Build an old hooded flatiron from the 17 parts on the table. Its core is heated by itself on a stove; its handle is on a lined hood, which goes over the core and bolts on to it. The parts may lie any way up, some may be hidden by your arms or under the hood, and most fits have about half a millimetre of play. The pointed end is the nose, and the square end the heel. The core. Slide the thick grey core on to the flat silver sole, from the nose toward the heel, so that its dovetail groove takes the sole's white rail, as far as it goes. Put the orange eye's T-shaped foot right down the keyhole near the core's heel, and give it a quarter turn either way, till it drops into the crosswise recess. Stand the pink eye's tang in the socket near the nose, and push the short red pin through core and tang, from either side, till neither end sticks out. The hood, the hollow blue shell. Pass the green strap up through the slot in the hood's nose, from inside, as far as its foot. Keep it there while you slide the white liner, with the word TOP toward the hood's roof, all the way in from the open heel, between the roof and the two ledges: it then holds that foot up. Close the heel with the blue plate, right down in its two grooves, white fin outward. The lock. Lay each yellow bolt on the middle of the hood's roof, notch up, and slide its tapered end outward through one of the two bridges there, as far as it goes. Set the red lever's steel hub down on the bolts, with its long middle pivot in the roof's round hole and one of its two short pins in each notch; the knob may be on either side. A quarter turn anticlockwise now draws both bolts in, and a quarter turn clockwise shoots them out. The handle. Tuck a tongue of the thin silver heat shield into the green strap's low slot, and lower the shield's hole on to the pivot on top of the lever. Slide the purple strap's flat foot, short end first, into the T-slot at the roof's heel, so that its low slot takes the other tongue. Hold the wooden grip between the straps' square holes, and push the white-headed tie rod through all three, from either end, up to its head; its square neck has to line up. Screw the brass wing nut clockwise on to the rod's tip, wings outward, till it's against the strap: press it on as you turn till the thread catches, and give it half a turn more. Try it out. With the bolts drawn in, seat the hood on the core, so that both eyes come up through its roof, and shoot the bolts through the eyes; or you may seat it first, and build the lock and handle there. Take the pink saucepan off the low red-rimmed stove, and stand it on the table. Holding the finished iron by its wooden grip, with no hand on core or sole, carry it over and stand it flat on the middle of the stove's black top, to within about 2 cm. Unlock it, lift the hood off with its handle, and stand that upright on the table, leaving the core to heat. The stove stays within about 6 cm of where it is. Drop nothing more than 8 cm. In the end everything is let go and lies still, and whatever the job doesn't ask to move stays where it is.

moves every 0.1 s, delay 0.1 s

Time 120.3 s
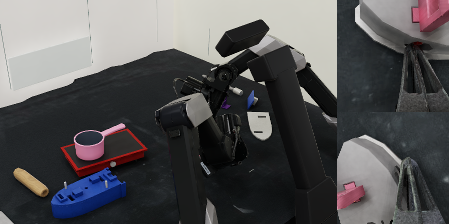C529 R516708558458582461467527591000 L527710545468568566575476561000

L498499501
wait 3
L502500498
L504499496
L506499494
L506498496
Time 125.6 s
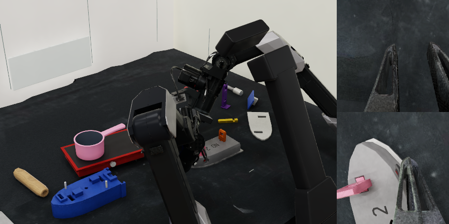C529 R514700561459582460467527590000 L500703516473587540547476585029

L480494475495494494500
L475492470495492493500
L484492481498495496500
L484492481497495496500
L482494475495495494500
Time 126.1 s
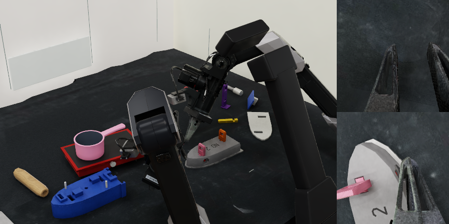C529 R514700561459582460467527590000 L491701507478593531536478591029

L475493471494493494500
L485493481497495496500
L485494481496495496500
L483495475495495493500
L476493471494492494500
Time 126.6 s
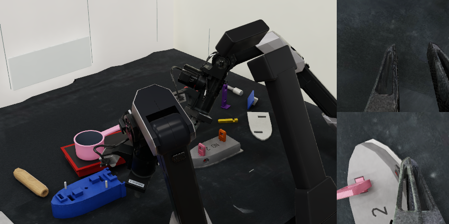C529 R514700561459582460467527590000 L482699497484596522526483595029

L486495482496495497500
L486496482496495496500
L483496476494494492500
L476496471493492492500
L486499483495495495500
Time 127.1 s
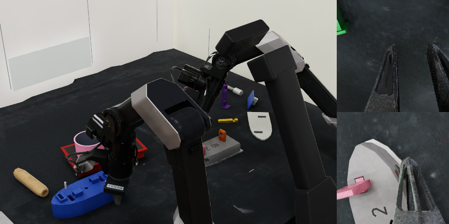C529 R514700561459582460467527590000 L469696485491599512513489599029

L487500482495494495500
L485499478494495492500
L482499477494493493500
L486501483495494493500
L492507488496496494500
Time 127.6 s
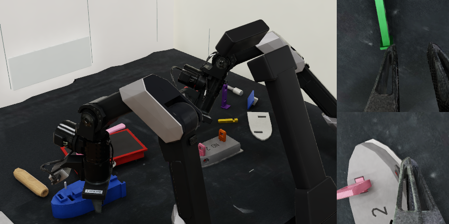C529 R514700561459582460467527590000 L461694477497600504503496600029

L496512492498498496500
L499514493499499496500
L501512494498499497500
L502510495498499497500
L503509496499499496500
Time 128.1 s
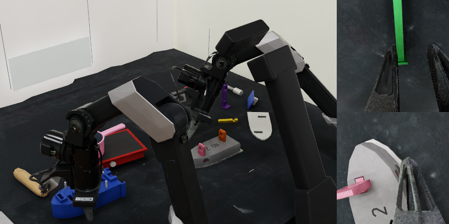C529 R514700561459582460467527590000 L457698474499600502499498600029

L502509495499499497500
L502510495498499497500
L503509496498499497500
L504506497499500497500
L505504498
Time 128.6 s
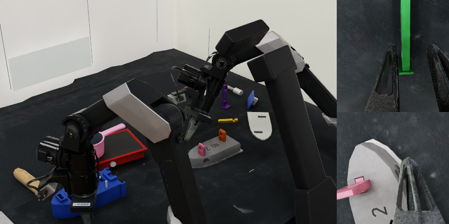C529 R514700561459582460467527590000 L456700472501600500498500600029

L505503498
L505503499
L505502499
L505502499
L505502500
L504501500
L502500500
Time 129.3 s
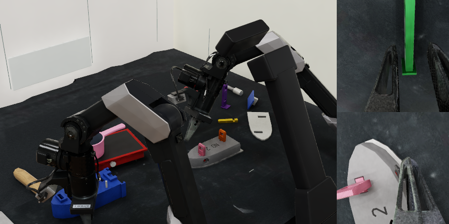C529 R514700561459582460467527590000 L457701471502600500498500600029

hold
hold
hold
L509506501
L515511501
L517511500
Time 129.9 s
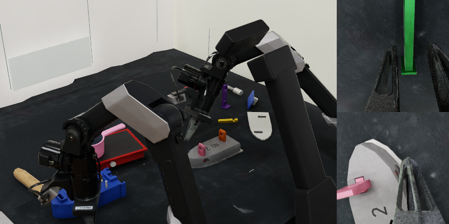C529 R514700561459582460467527590000 L460704472504600500498500600029

L511509500
L507508500
L505508499
L503506499
L502505500
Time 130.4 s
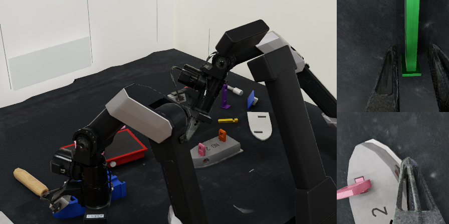C529 R514700561459582460467527590000 L464708472504600500498500600029

L501505500
L500506499
L500506499
L499504499499500500471
L500502499499500500471
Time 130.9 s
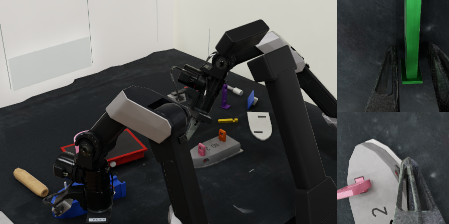C529 R514700561459582460467527590000 L464711472503600500498500600022

L499501499499500501485
L499500499500500501493
L499500499500500501493
L499500499500500501493
hold
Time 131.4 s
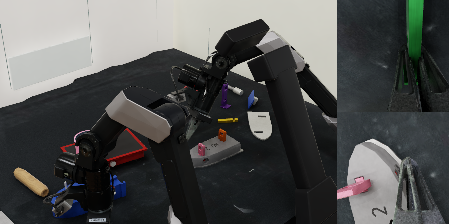C529 R514700561459582460467527590000 L465711472503600500498500600008

hold
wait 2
R511494507498500500540 L502486503
R521489515496500500540 L505471507
R517489515498501500529 L502475507
R518482514497502501509 L506483516505504506493
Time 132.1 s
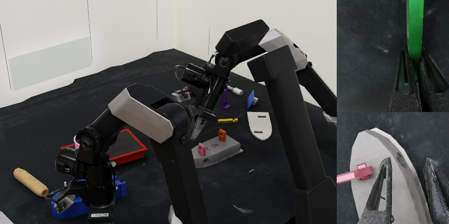C529 R518698563459581458467530589035 L466706472504600499498501600008

R523478511494501502500 L516489522507506507493
R527476515494502502500 L521489524509507508493
R522469511493503502500 L522489525509506508493
R519463503491503502500 L524490527509507508493
R516462500491503503500 L525490528510507508493
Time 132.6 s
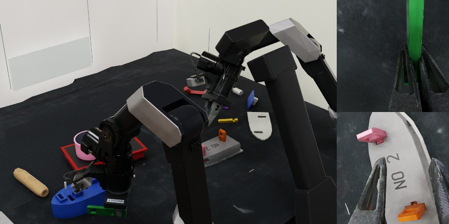C529 R529687566456573448468542585039 L475702485492599511508489599008

R509463493491502503500 L525490527510507507493
R502465486491502503500 L526491528509507507493
R497467482491501504500 L525492528509507507493
R490481476494500503500 L526493528509508507493
R484493474497500502500 L525493527509507507493
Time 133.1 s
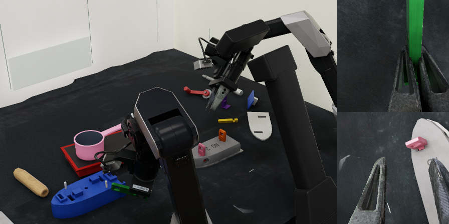C529 R529673560451563440470553579039 L487699498481594527521477595008

R481502471498499501500 L526494527508507506493
R489505481 L526495528508507506493
R497504492 L527496529507507506493
R500502499 L526496528507507506493
L526497528507508506493
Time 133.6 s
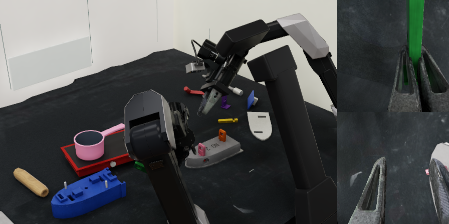C529 R524673553451561438468554578039 L498696511474587543533466588008

L526497528507507507493
L527497527506507507493
L528498528506508507493
L527498529507507507493
L527498528507507507493
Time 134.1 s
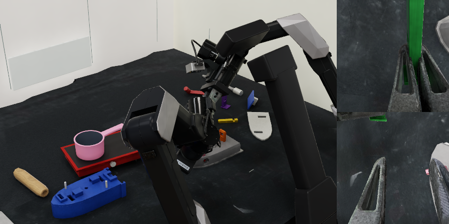C529 R524673553451561438468554578039 L511692526469574559548459578008

L527498527506507507493
L527498528506506507493
L525498527506506506493
L518499518504504503493
L514498515504503503493
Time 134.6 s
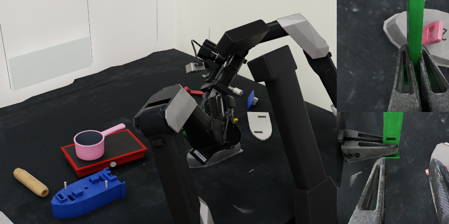C529 R524673553451561438468554578039 L522691537468565569559457568008

L513497516504503504493
L513497515504503503493
L511499512503503502493
L509498510503502501493
L508498509502501501493
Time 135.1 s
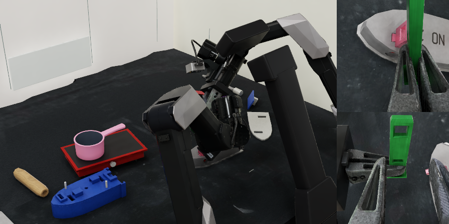C529 R524673553451561438468554578039 L527690543467559574565456563008

L507498508502501501493
L507497508502502502493
L507497508502502502493
L506497507
L504498505
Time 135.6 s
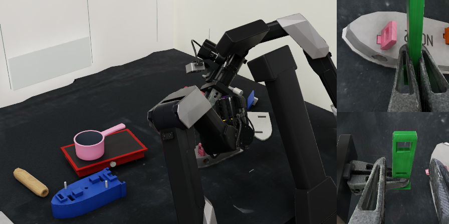C529 R524673553451561438468554578039 L530690545468556576567457560008

L502498503
L501498502
L501498502
L501498502
L501497502
L501498501
hold
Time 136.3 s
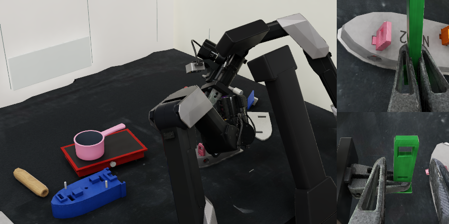C529 R524673553451561438468554578039 L530689546468556577567456560008

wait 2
R496504495
R492507491499499500500
R491508490
R494508492
R496506493
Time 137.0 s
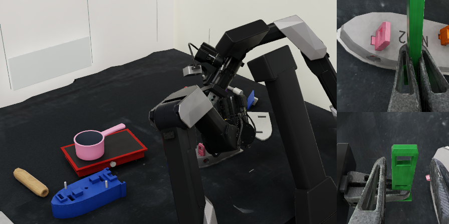C529 R522675551452561437468554578039 L531689546468556577567456560008

R497505494
R497505493
R497506493
R498506494
R498506495
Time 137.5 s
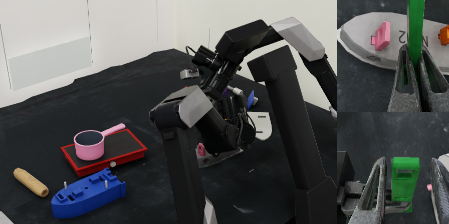C529 R519677549451561438468554578039 L531689546468556577567456560008

R498505494
R498504495499499499468
R500503497499499499468
R500503499500500499482
R499503500501500499487
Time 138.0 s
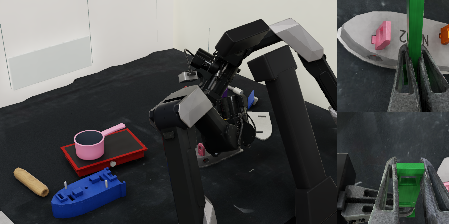C529 R519678547452560436467555577022 L531689546468556576567457560008

R499503500501500499487
R499503500500500499487
R500503500
R500503500
R500503499
R500502499
hold
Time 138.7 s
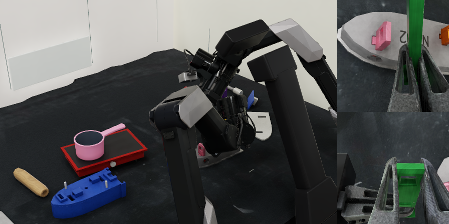C529 R519678547452560436468555577022 L530689546468556576567457560008

L500499501501500500516
L500500500501500500516
L500500500501500500512
R500495500 L500502499
R500494501 L500502499
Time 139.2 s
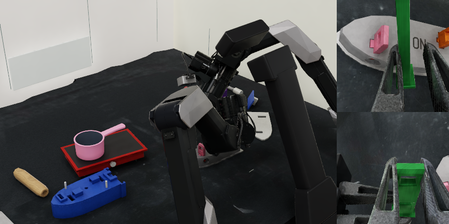C529 R519680547453562437469555577022 L530689547467554577567456560023

R501495501
R501496500
R500497500
hold
hold
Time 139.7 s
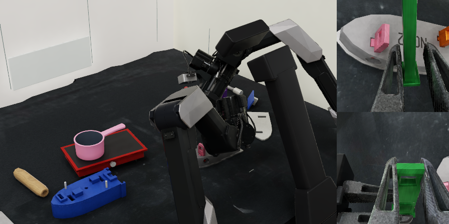C529 R519679547453561437468555577022 L530689546467555577567456559023

hold
L503496493
L506491485
L509484478
L508479475
L504484484
L500492494
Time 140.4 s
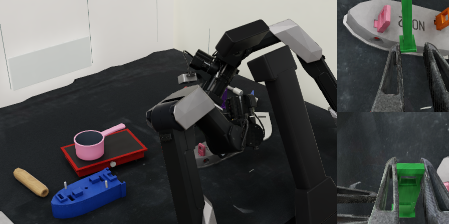C529 R519679547453561437468555577022 L535684538469555578569456558023

L498497499
L498499499
L498499499
L498499499
L498499500
hold
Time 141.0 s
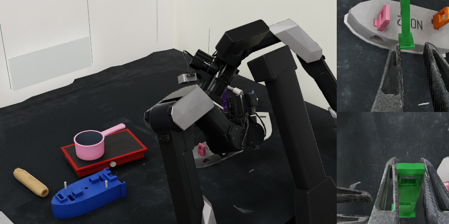C529 R519679547453561437468555577022 L534683538468555577568456559023

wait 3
L491497497497505501540
L483495494495509503540
L471490491496512504540
L467489489496515504538
L464491486495515504525
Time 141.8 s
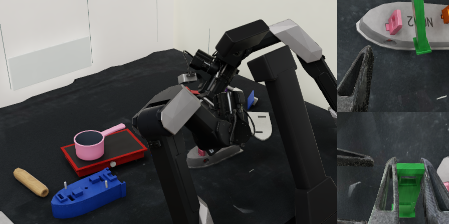C529 R519679547453561437468555577022 L528683535477559577579465550076

L464491487495514504510
L464494487495514504500
L464495488495514505500
R497501491502500505490 L464497488495514505500
R495502481503500510490 L465498488495515505500
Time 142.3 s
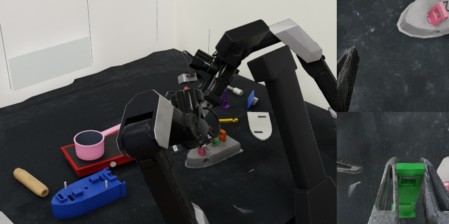C529 R518679547451561437468554577022 L512683529495568574594478527093

R495502469504498514490 L465500488495514505500
R494502465505498516490 L465501489495514505500
R497500477503499510490 L478500494497507503500
R498502476503499510490 L478501495496507504500
R492503471505499515490 L476504491494514505500
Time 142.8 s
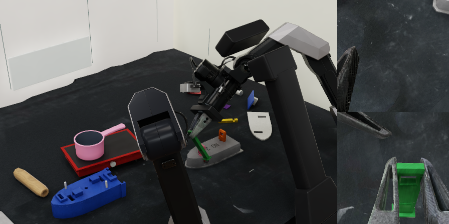C529 R514681535440554441457541581022 L498684524506574567599487506093

R497503475503498510490 L478502495496508503500
R497505474502498509490 L479505495495508502500
R492506470504499514490 L475507492494514504500
R496505474503498509490 L479506495496508503500
R498509472503498508490 L479506496495508502500
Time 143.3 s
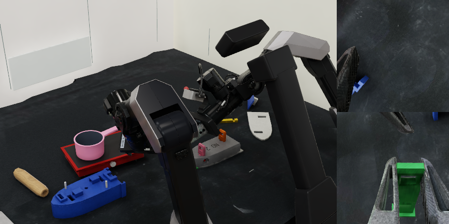C529 R510681521430543443447524582022 L485685520513580558599495485093

R492506469505499514490 L475507492493514503500
R496505475503498509490 L478506496495508503500
R498511472503498508490 L478508496495508502500
R493509470505499513490 L474508491494514503500
R494520469503498512490 L466509491493514505500
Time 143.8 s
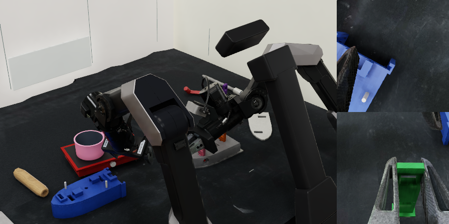C529 R506681511421530446445504583022 L475686516519586547593500463093

R496536474503498507490 L466512491492515504500
R499532486502499502490 L479509496495508501500
R501519493 L478512495495508501500
R500504499 L473513490493514503500
R499499502 L467516490493514505500
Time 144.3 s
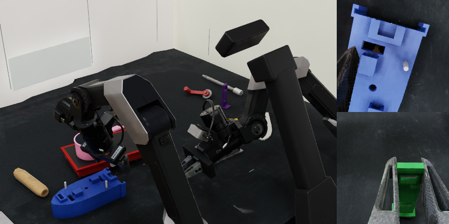C529 R505691503421527444442499582022 L464689512521591535583502444093

R499499502 L471519492493511503500
R499499502 L478517493494509502500
L481515495496507502500
L485513496497506501500
L488511496497505501500
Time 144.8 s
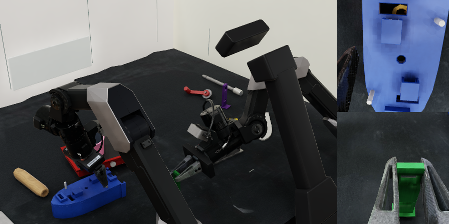C529 R505691503421527445443499582022 L453694509520595523571502429093

L490509497497504501500
L492508498498503500500
L492507498499503500500
L492508497498503501500
L492508497498503501500
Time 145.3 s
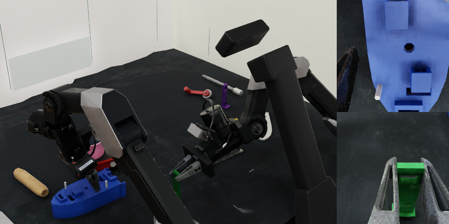C529 R505691504421526445443499582022 L449697507520596519566501425093

L494506499
L496505499
L498504500
L498503500
L499502500
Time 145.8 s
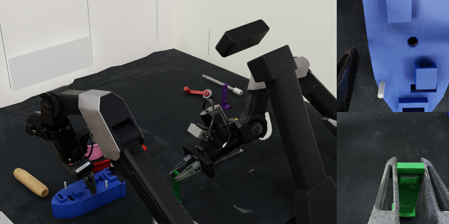C529 R505691504421526445443499582022 L448698507520597517564501423093

L499502500
L499502499
hold
hold
hold
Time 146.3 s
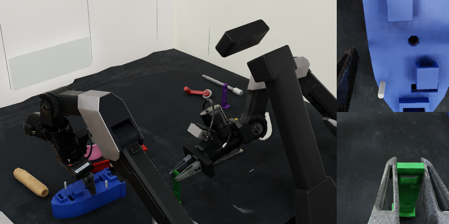C529 R505691504421526445443499582022 L448699507520597517564500423093

hold
R501503500501500499490
R503505501501499498490
R503505501
R501504501
R501505500
R501505500
R501506499
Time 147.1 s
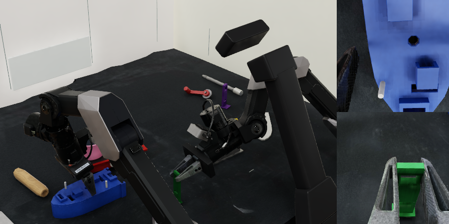C529 R505691504421527445442499582022 L448699507520597517564500423093

R501506499
R501507498
R501507499
R501505499
R501504499
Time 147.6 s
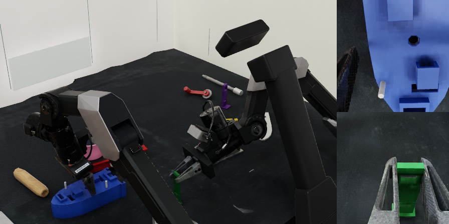C529 R505692504421527445442499582022 L448699507520597517564500423093

R501503498
R501503499
R501503499
R501503499
R501503499
R501503499
R501502499
R501502499
R501502499
R501502499
R501502499
R501502499
R501502499
R500502499
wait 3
R500501499500500499514
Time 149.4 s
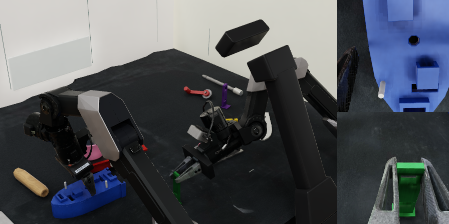C529 R505692504421526445442499582022 L448699507520597517564500423093

R501501500500500499512
R500500501500501500508
R497492503499502503500
R497492503
R499495502
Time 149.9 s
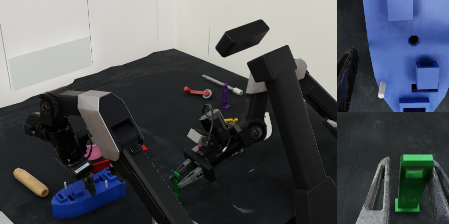C529 R506695504422528445442499582033 L448699507520597517564500423093

R499496501
R499496501
R499497501
R499498501
hold
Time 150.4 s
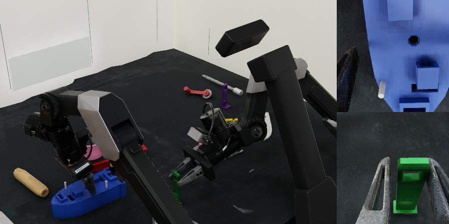C529 R506694504421527445443499582033 L448699507520597517564500423093

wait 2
L503505502
L505510504
L506510503
L505504503
L503502502
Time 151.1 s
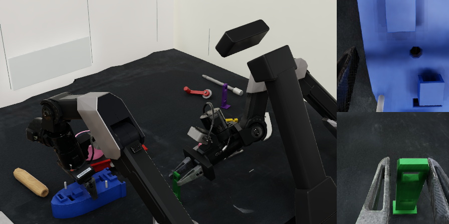C529 R505694504421527445443499582033 L449703508520597517564500423093

L503503502
L503505502
L503505502
L502504502
L502503502
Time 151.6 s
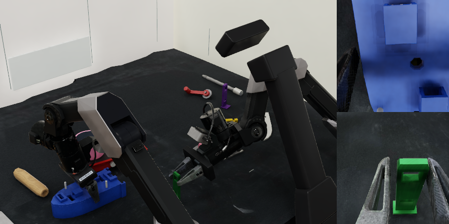C529 R505694504421527445443499582033 L449706508520597517564500423093

L502501501501501500471
L502499501501501500471
L501498501500500500483
L500498501500500500484
L500498501501500500484
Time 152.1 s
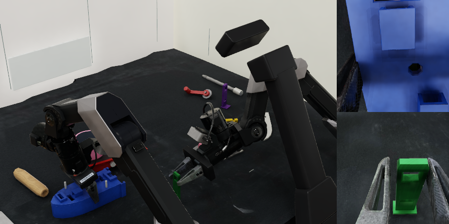C529 R505694504421527445443499582033 L450707508520597517564500423080

L500497501501500501484
L501498501
L500498501
L500498501
hold
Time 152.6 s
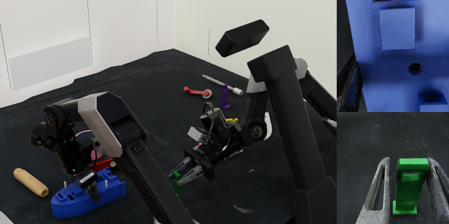C529 R505694504421527445443499582033 L450707508520597517564500423080

R510495510500499499500
R519490521
R514489519
R504487519493499496540 L501485500
R501489519488496492540 L503470500
R497492519492498494540 L501473502
